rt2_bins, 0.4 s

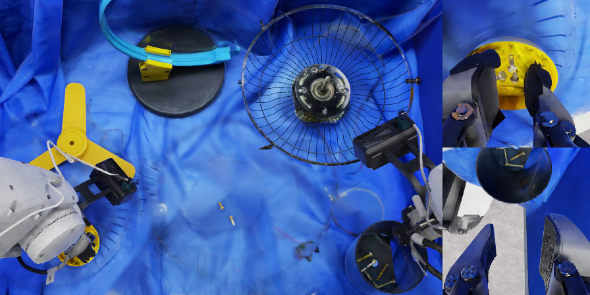R 291 -249 254, 0 0 -100, 43 -90 1, 35. L 317 228 27, 0 0 -100, -77 -64 0, 16. Camera 186 4 1022, 27 -1 -96, -3 -100 0

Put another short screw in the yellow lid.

0 128 128 128 128 128 128 181 129 119 149 127 129 150 220
